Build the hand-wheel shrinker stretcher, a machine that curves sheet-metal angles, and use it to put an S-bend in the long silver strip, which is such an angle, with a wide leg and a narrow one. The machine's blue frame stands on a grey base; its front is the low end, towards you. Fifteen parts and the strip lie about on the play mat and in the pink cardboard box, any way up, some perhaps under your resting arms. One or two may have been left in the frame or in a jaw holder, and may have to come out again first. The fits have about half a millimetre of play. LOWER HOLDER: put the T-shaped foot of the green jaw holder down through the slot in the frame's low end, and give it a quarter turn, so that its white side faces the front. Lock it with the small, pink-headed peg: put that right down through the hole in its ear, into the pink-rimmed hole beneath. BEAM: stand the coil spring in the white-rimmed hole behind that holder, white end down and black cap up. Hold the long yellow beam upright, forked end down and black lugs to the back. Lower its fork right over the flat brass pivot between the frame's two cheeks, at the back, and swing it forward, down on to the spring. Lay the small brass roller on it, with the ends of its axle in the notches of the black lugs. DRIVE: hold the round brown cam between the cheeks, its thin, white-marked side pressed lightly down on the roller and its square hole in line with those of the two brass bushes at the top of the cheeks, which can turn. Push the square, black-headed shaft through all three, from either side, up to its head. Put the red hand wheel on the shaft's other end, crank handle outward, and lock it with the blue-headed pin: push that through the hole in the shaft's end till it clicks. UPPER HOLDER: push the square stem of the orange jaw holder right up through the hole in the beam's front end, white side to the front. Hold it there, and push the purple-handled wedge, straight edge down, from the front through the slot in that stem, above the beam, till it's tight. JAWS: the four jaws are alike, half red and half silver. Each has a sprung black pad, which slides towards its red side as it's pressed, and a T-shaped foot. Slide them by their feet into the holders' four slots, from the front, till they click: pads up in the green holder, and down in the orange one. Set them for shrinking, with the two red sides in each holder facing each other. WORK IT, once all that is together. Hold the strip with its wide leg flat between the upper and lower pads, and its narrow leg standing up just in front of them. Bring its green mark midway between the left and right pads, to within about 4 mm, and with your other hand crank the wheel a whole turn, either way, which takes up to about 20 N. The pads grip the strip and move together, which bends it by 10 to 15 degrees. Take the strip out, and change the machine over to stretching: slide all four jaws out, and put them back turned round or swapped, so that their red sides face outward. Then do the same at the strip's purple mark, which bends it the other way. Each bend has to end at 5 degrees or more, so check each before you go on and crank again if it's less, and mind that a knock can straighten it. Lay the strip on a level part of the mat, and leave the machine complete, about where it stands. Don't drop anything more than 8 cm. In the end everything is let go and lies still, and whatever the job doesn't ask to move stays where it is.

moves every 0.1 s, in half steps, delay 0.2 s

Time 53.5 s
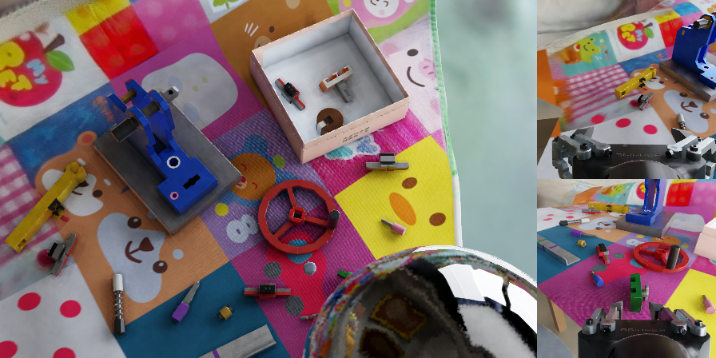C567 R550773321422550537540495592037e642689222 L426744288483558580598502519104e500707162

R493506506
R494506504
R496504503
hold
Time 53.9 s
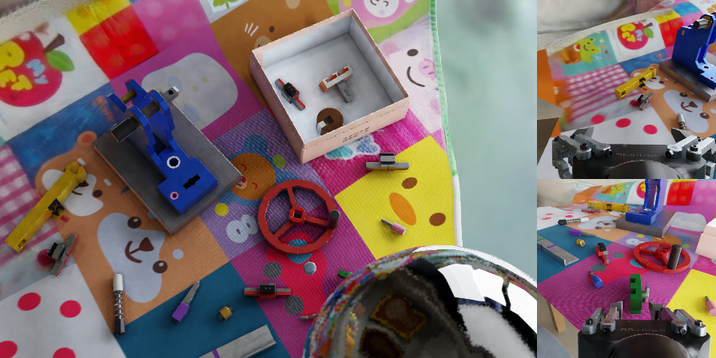C567 R548774322422550536539495592037e642690223 L426744288483558580598502519104e500707162

hold
R500500500498500499464
R500500500498500499464
R500498500500500500475
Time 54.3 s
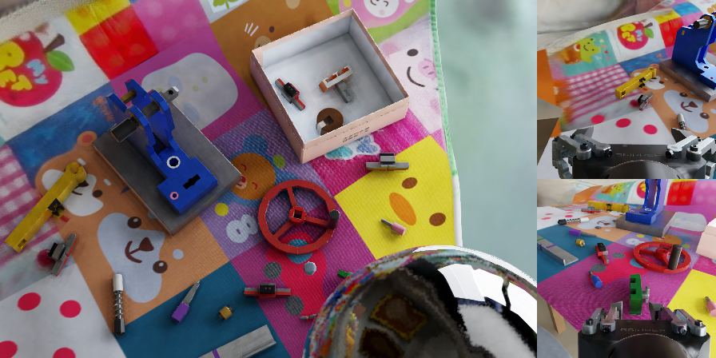C567 R548774322422551536540495592025e642691223 L426744288483558580598502519104e500707162

R497496501502498501485
R497496501500498500485
R498498499500500500485
hold
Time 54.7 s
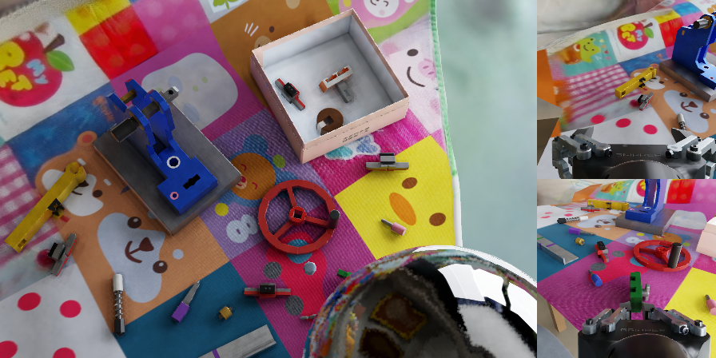C567 R548775322422551536539495592016e642691223 L426744288483558580598502519104e500707162

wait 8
R500494500 L517498510508508488490
R500488500 L535494519515514476490
R501476503 L537494520519516474482e456482482
R501468503 L538494522519516474488e448476478
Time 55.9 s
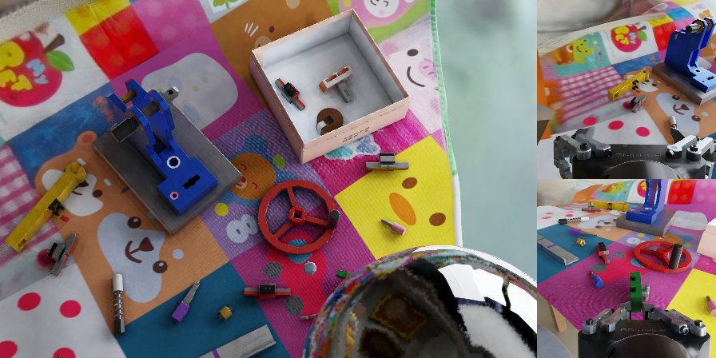C567 R548773321422551536539495592016e642690223 L431744290493554584599493514096e498706162

R482452505510496507490 L548504520514518474482
R464442507518494513490 L553498524516516474488
R470460508515496509490 L535496519512510484492
R464464510515496509490 L535496521509510485488e468492494
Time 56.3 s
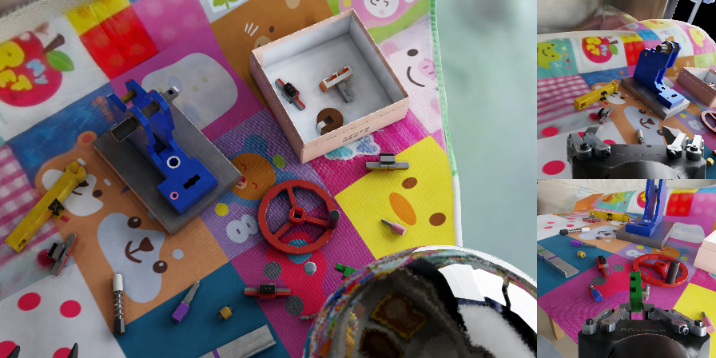C567 R545764322419545538538491592016e642689222 L440741295512542590596474499076e490705160

R452458513519496511490 L545492526514512480489e460492495
R449458514518496513490 L547498522511512481492
R448458513518496513490 L546498524511512481487
R446460517518496513490 L548490529514514480489
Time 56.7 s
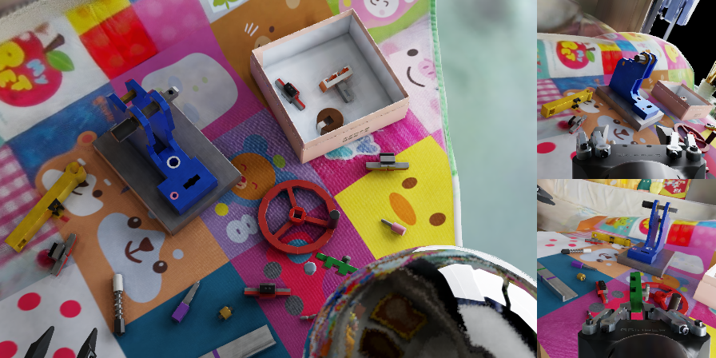C567 R536756324415534540536483591016e640692222 L448740299523533592592463490064e486706160

R445460514516496512490e496532522 L547492526513512482493
R446462517516496512490e499534526 L547492526513512482488
R441462512516496512490 L552490531514512480489e479520517
R445464514517496510490 L548492529514512480492e478520519
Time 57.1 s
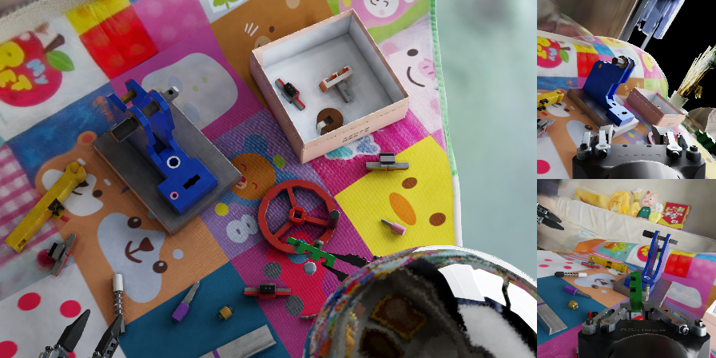C567 R525748327411521541536474590016e637699224 L458738305535520591585453478052e483710163

R443462513516496512490e487542527 L549494527514514480500
R441462517518496513490e489544537 L548492529514512480500
R443466513517496510490 L546492528513512482500
R445466514519496511490 L548490529514512480500
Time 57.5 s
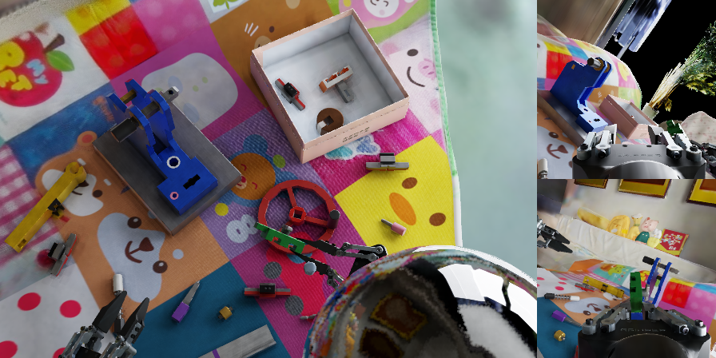C567 R513739330409508541536466587016e633708229 L468736310545506589575444465044e480715168

R442462515522494515490 L547490531515514478500
R449470516518496513490e488544550 L541492526514512480500
R456476515518496513490e494538555 L537492526514512480500
R459480507519494511490 L536492523514512480500
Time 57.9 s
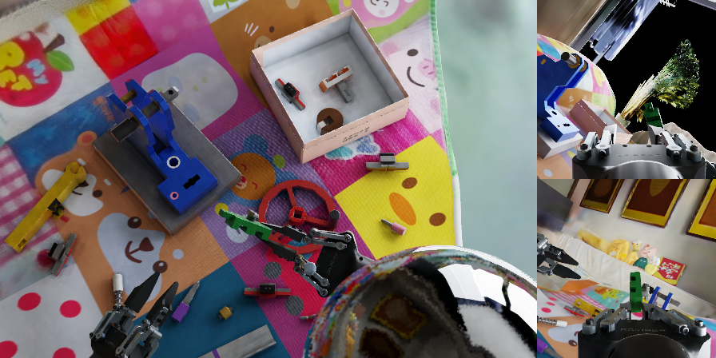C567 R502731333408494539538457582016e628717236 L477734315553490584564439453044e479721175

R464486510515496509490 L531492523511510481500
R481494507508498506490e504516539 L517498515505504489500
R494502504e523502537 L515496511506504492500
R498508499 L516494512506506492500
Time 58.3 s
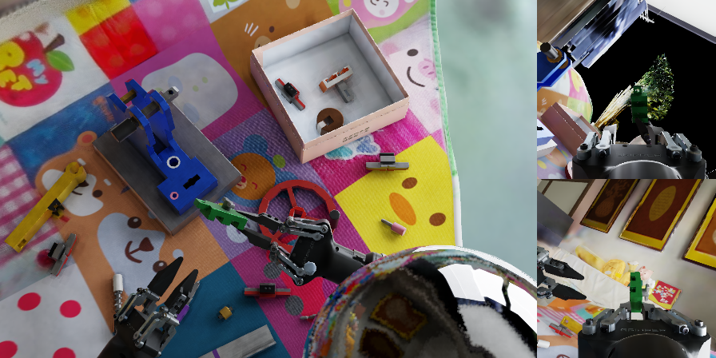C567 R495727335408483535539451578016e626722243 L483732319557478580553436445044e478726181

R499504502 L516494514506504492500e483508517
R501504503 L512496512505504494500e482504511
R501504503e514498518 L512500508503504495500
R501504503e517496521 L509496509503504495500
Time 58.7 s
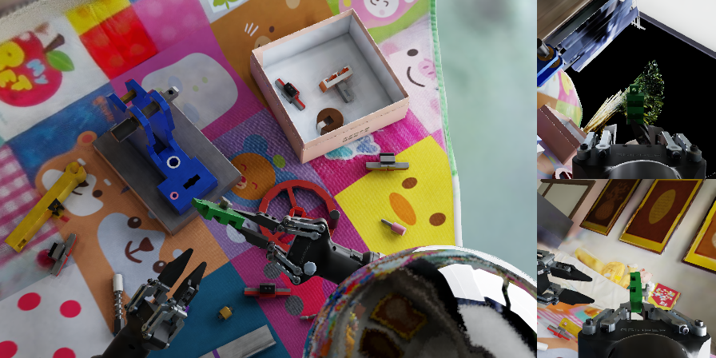C567 R495727334408483534538451578016e629722247 L486731321558472577548436440044e477728184

R500504500 L509496509503502495500
R499504502 L509496509503502495500
R501504503 L508498506503502495500e484502506
R501504503 L503498504e481498502
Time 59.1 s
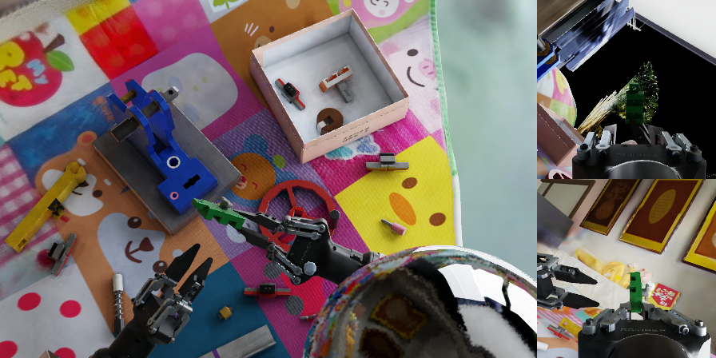C567 R495727334408483534538451578016e630722248 L488731323558469575545435439044e476729186

R501504503
R501504503
R501504503
R501504503
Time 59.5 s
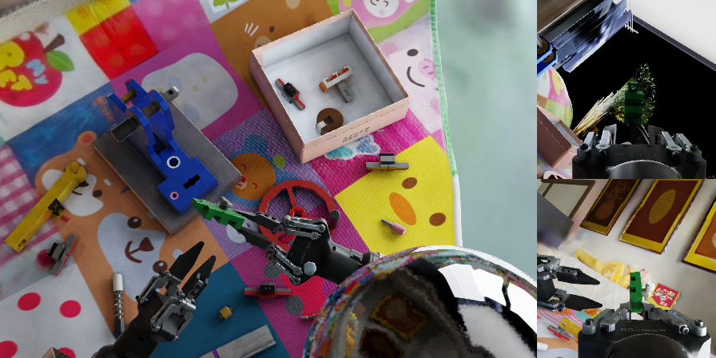C567 R495728334408483534538451578016e630722248 L489730323558468575543435438044e474729186

hold
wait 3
L503486512
L505474527502500501500
L513464533
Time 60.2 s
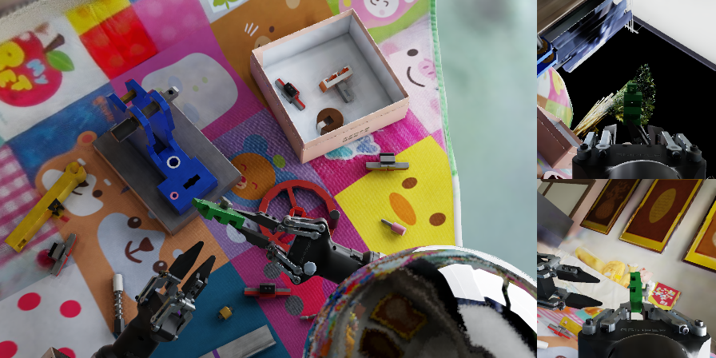C567 R495728334408483534538451578016e631722249 L489730324558468575544434439044e474729187

L519466535
L518476524
L513486515
L511494510
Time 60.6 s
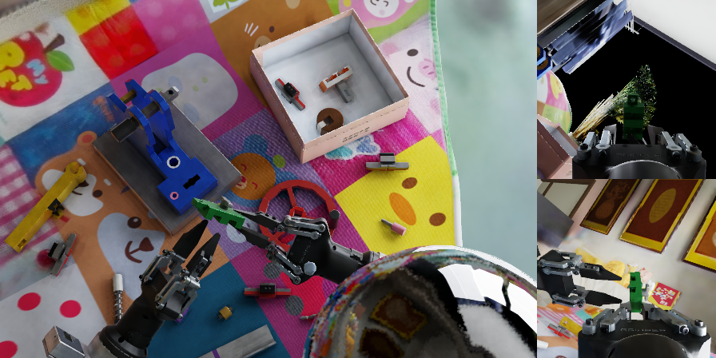C567 R495728334408483535538451578016e631722249 L491725330558467574544435437044e474731190

L512496508e489500504
L510496507e488498503
L510494507
L506494505
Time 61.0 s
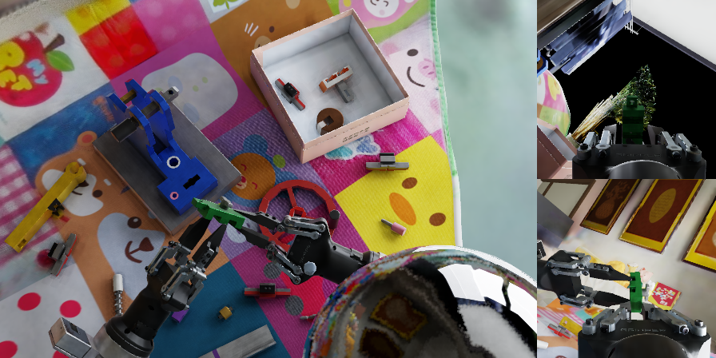C567 R495728334408483535538451578016e631722249 L493724332558468575544435438044e474732191

L505494504
L504496502
L504496502
L503498499500500500460
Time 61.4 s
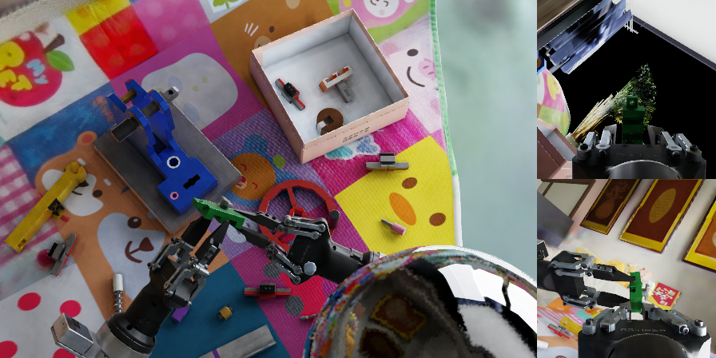C567 R495728334408483535538451578016e631722249 L493724333558468574544435438044e473732192

L503498499500500500460
L503498499500502500467
L502498501500500500471
L503498499500500500471
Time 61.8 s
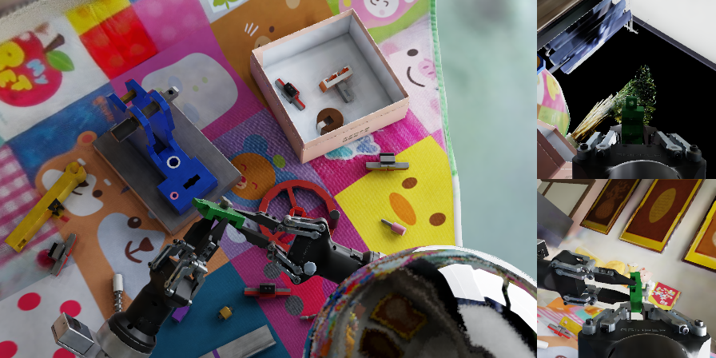C567 R495728335408483535538451578016e631722249 L493724333558468574544435437030e473732192

L503498499500500500471
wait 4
R500500500500500500514
R500500500500500500513
R501500498500500500512
hold
R509502495e517490510
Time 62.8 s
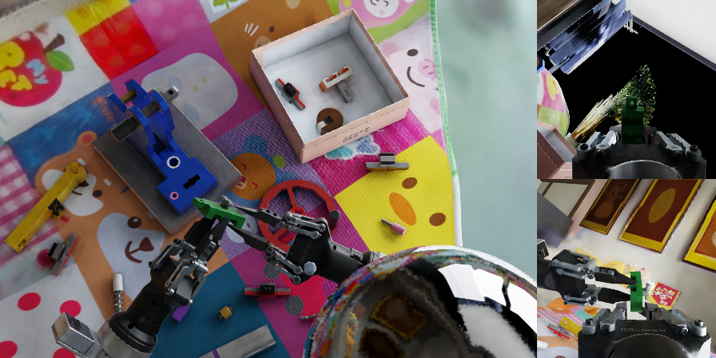C567 R495728335408483535538451578027e631722249 L493723333558468574544435438030e473732192

R519504493e526484510
R540508481 Le487496499
R559510477 Le487496499
R542510486
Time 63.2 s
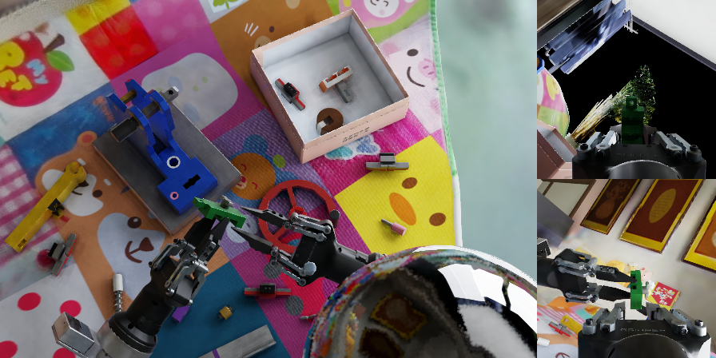C567 R499729333408483534538450578028e635719249 L494723333558468574544435437030e473732192

R513504495 L496504505505508513490
Re514494518 L493508510507516528490
Re517494521 L490508513508518535490
L493506510509520533490
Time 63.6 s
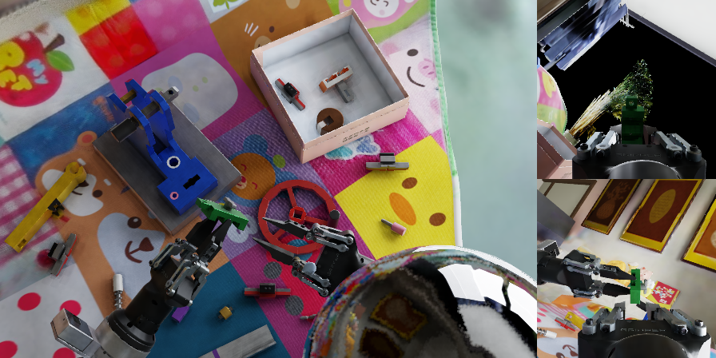C567 R505730331408483535539451578028e639715248 L494724333565472570546441433030e466731195

L495510511509520533490
L493510515511518534490
Re511496518 L491510514511518534490
Re514494522 L491510514509520533490
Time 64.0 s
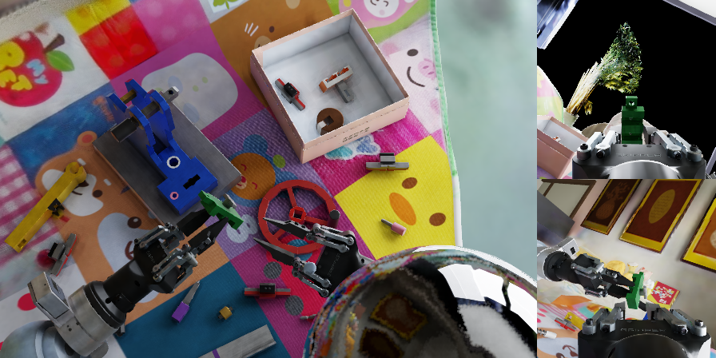C567 R505730331408483535538451578028e641714251 L493726335580484558548457423030e452730204

L491510515509520533490
L491510515509518533490
L488512516509518533490e432464552
L488512516509520533490e431458554
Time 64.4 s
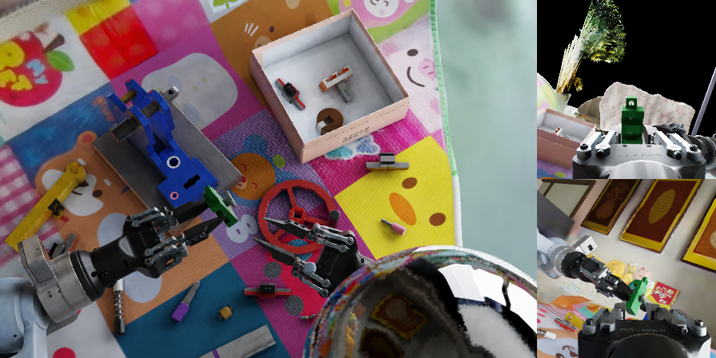C567 R504730331408483535538451578028e643713253 L492729337589501546544473414030e440726214

Re511496518 L488516516510520536490
Re514494522 L490514517511520534490
L489512519510518531490
L488512521509518533490e448450555
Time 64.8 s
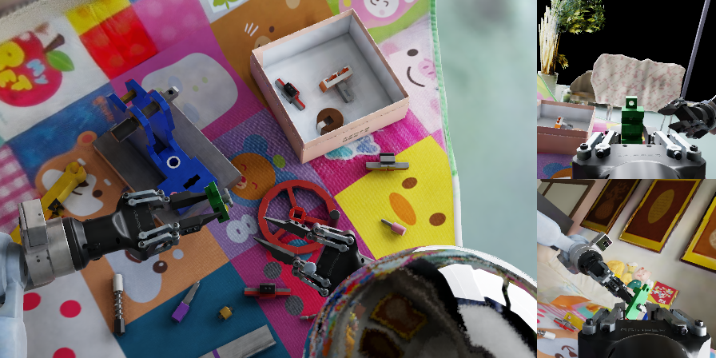C567 R505730331408483535538450578028e644713255 L491732339592520533535489407030e429719225

L487514518511518534490e444442553
L484516519510520536490
Re509496518 L487518518509520533490
Re512494521 L490512522510518531490
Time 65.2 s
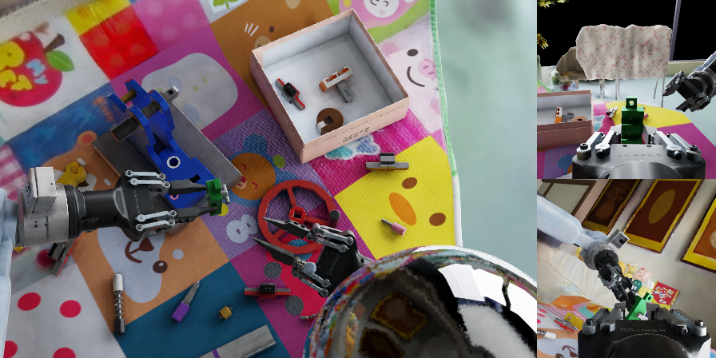C567 R504730331408483535538451578028e645713256 L488736342589540522523503403030e421712236

L490512522509518533490e467446553
L490512522509520533490e464436554
L484514519511520534490
L484516519511520534490
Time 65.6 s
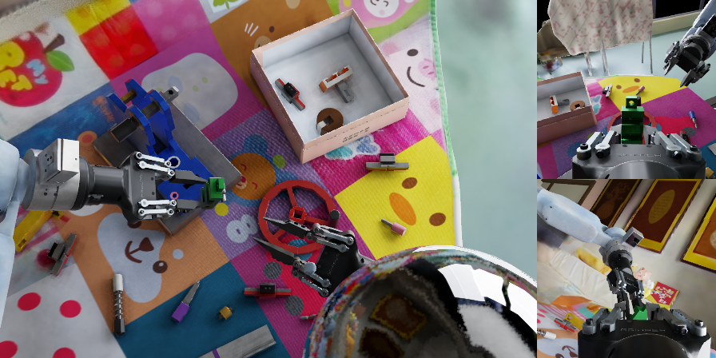C567 R504730331408483535538451578028e646712259 L487738345582556515510512401030e417705246

Re508496517 L491514520509520533490
Re510494520 L491512520509518533490e484444548
L491514520510518531490e482436544
L485514517509520533490
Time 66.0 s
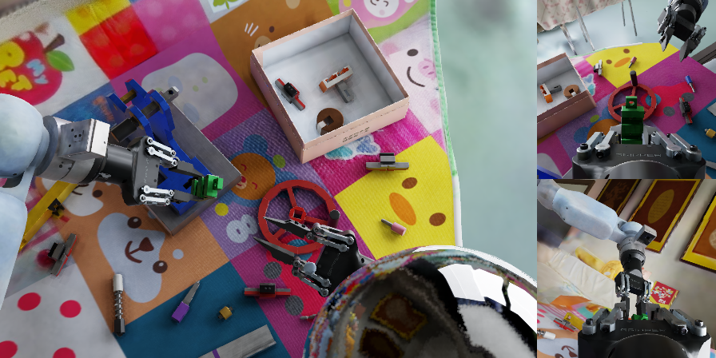C567 R505730331408483535538451578028e646712260 L484743349566575508490519402030e415696257

L487516518511520534490
L492514516511520534490e498450543
Re507496514 L493512515509520533490e496442542
Re508494517 L490512517511520534490
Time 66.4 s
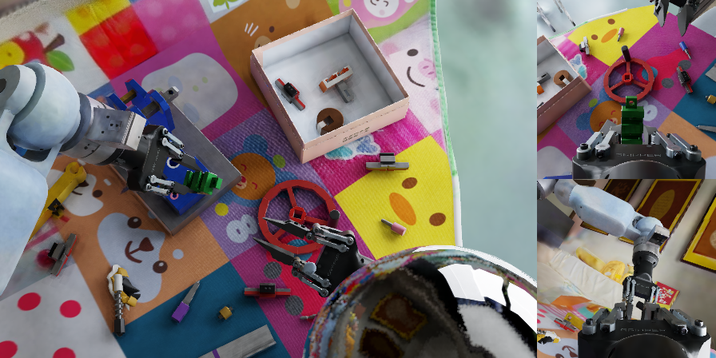C567 R504730331408483535538451578028e647711262 L482746352548588506472521406030e414687265

L492512516509520533490
L494514513509520533490e507450543
L495512515510520531490e507440543
L487512514511520534490
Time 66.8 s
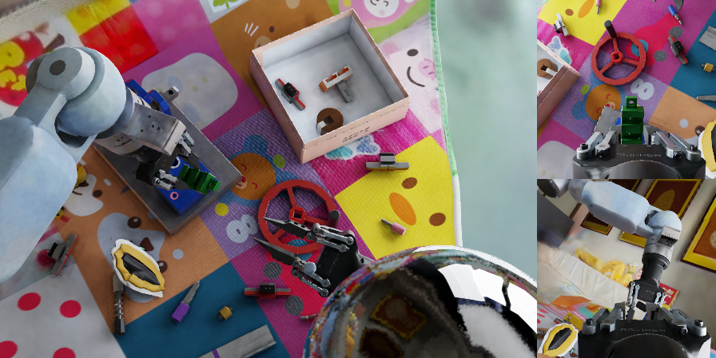C567 R504730331408483535538451578028e648711263 L480750355527596506455519413030e414679273

Re507496514 L491512514511520534490
Re508494517 L496512509509522533490e518450542
L496512509509522533490e521440545
L490510513510520536490
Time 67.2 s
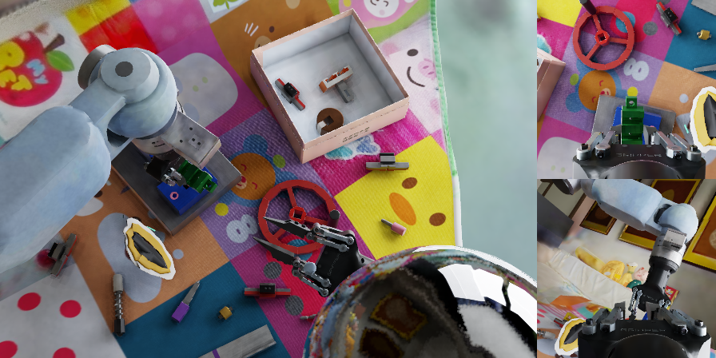C567 R505730331408483535538451578028e648710264 L478753358506599511439512422030e417670281

L494510508506514525490
L498512504504510515490
L493510506504506511490e513458519
Re506496516 L498510504502506510490e516448523
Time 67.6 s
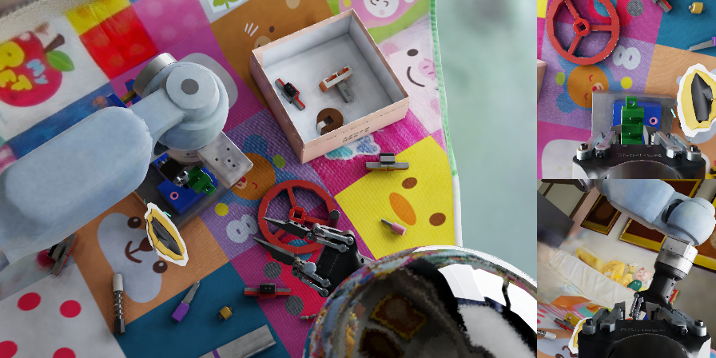C567 R504730331408483535538451578028e649710266 L477755359490598515430504429030e421663288

Re507494519 L492506507503506512490
L496508505505504509490
L497504505
Le506482507
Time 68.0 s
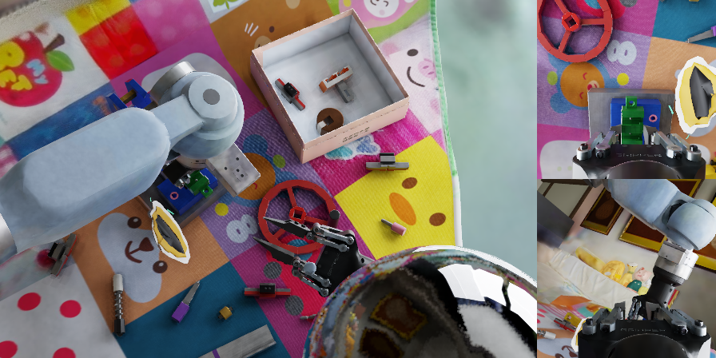C567 R504730331408483535538451578028e650710267 L476757360483597518427500432030e423657291

L500498504e506482507
L496496503
hold
hold
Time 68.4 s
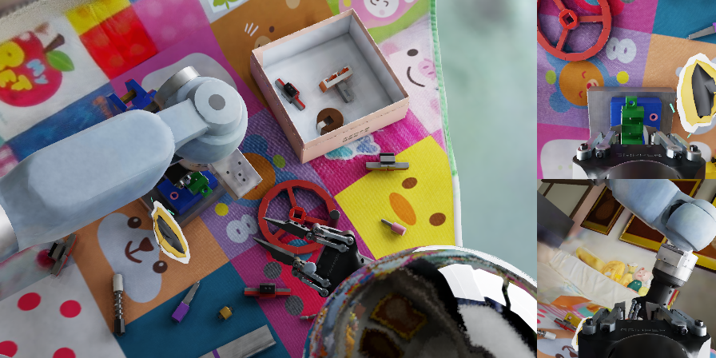C567 R504730331408483535538451578028e650710268 L476757360483597519427500432030e424656292

hold
L500500500501498503490
L497500496505498504490
L500502496
L498504499e507474508
L496506503e511472510
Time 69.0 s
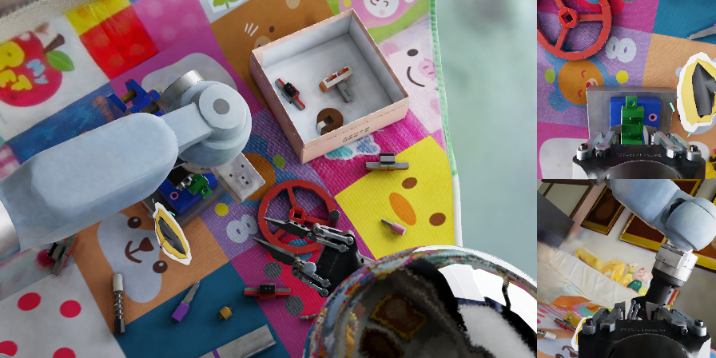C567 R504730331408483535538451578028e650710268 L476757359481596520427500432030e424655292

L494508504
L496508503
L499510502
L501512503
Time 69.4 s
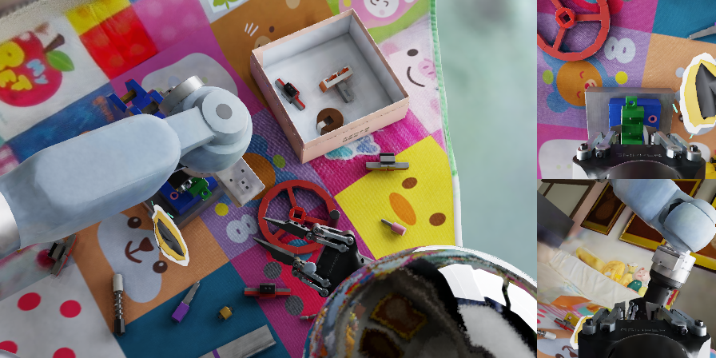C567 R504730331408483535538451578028e650710268 L476759360481596521427500432030e425652293

L499510502e509490509
L497504501e507488508
hold
hold
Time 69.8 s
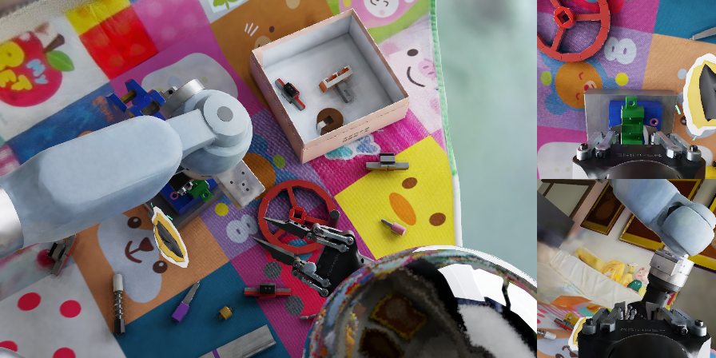C567 R504730331408483535538451578028e650710268 L476760360481596521427500432030e426652294

hold
L499506502
L499510502
L499510502
L499508502
L500508500
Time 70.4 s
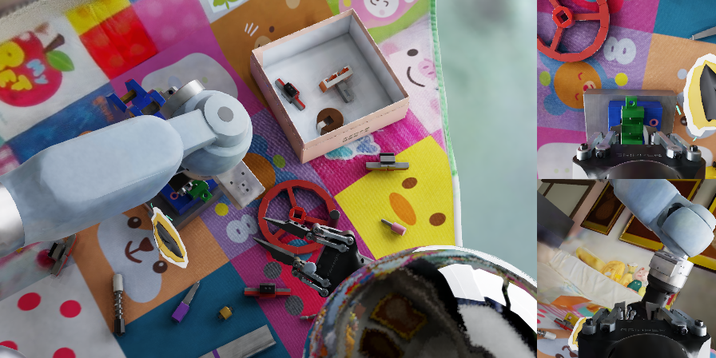C567 R504730331408483535538451578028e650710268 L476761360481596521427500431030e426651294

L500506500
L500506500
L500506500
L500506500
L500506500
L500506500
L500506500
L500506500
L500506500
L500506500
L500506500
L500506500
L500506500
L500506500500504500490
L500506500500510500490
L500506500500512500490
L497506501500512500490
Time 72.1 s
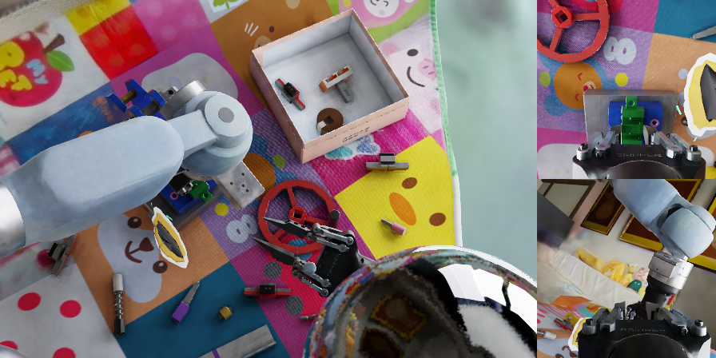C567 R504730331408483535538451578028e650710268 L476762360481596521425500434030e426651294

L497504501500512500490
L499504502500512500490
L497504501502506501490
L497504501
